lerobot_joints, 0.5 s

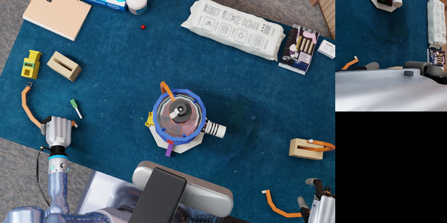R joints 16 -45 -18 -116 -86 102 6, 307 -385 284, 39 51 -77, 88 2 47, 42, tips -23 76 135, -29 135 135, -29 84 76, -47 87 73, -63 88 64. L joints 30 -109 -23 -103 83 66 109, 224 398 31, -5 34 -94, 99 14 0, 12, tips 32 90 131, 36 122 128, 36 85 76, 53 87 71, 71 91 66. Camera 214 -22 1363, 16 6 -99, 35 -94 0
{"right_j1.pos": 15.7, "right_j2.pos": -44.8, "right_j3.pos": -17.6, "right_j4.pos": -115.5, "right_j5.pos": -86.4, "right_j6.pos": 102.0, "right_j7.pos": 5.9, "right_grip.pos": 42, "right_thumb_x.pos": -23.2, "right_thumb_y.pos": 75.6, "right_thumb_z.pos": 135.0, "right_index_x.pos": -28.8, "right_index_y.pos": 134.9, "right_index_z.pos": 134.6, "right_middle_x.pos": -29.4, "right_middle_y.pos": 83.5, "right_middle_z.pos": 76.4, "right_ring_x.pos": -47.2, "right_ring_y.pos": 86.7, "right_ring_z.pos": 73.0, "right_little_x.pos": -63.5, "right_little_y.pos": 88.2, "right_little_z.pos": 64.2, "left_j1.pos": 30.4, "left_j2.pos": -108.8, "left_j3.pos": -22.6, "left_j4.pos": -102.9, "left_j5.pos": 82.6, "left_j6.pos": 66.0, "left_j7.pos": 109.3, "left_grip.pos": 12, "left_thumb_x.pos": 31.6, "left_thumb_y.pos": 90.1, "left_thumb_z.pos": 130.6, "left_index_x.pos": 36.5, "left_index_y.pos": 122.3, "left_index_z.pos": 128.3, "left_middle_x.pos": 35.9, "left_middle_y.pos": 84.7, "left_middle_z.pos": 76.5, "left_ring_x.pos": 53.0, "left_ring_y.pos": 86.8, "left_ring_z.pos": 71.3, "left_little_x.pos": 70.5, "left_little_y.pos": 91.1, "left_little_z.pos": 65.6}

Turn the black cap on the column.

{"right_j1.pos": 15.7, "right_j2.pos": -44.8, "right_j3.pos": -17.6, "right_j4.pos": -115.5, "right_j5.pos": -86.4, "right_j6.pos": 102.0, "right_j7.pos": 5.9, "right_grip.pos": 49, "right_thumb_x.pos": -23.2, "right_thumb_y.pos": 76.4, "right_thumb_z.pos": 134.8, "right_index_x.pos": -28.7, "right_index_y.pos": 134.2, "right_index_z.pos": 134.5, "right_middle_x.pos": -29.4, "right_middle_y.pos": 83.5, "right_middle_z.pos": 76.4, "right_ring_x.pos": -47.2, "right_ring_y.pos": 86.7, "right_ring_z.pos": 73.0, "right_little_x.pos": -63.5, "right_little_y.pos": 88.2, "right_little_z.pos": 64.2, "left_j1.pos": 34.6, "left_j2.pos": -108.5, "left_j3.pos": -14.6, "left_j4.pos": -98.0, "left_j5.pos": 98.8, "left_j6.pos": 74.1, "left_j7.pos": 103.8, "left_grip.pos": 0, "left_thumb_x.pos": 31.6, "left_thumb_y.pos": 90.0, "left_thumb_z.pos": 130.6, "left_index_x.pos": 36.5, "left_index_y.pos": 122.3, "left_index_z.pos": 128.3, "left_middle_x.pos": 35.8, "left_middle_y.pos": 84.7, "left_middle_z.pos": 76.4, "left_ring_x.pos": 52.9, "left_ring_y.pos": 86.8, "left_ring_z.pos": 71.2, "left_little_x.pos": 70.5, "left_little_y.pos": 91.1, "left_little_z.pos": 65.6}
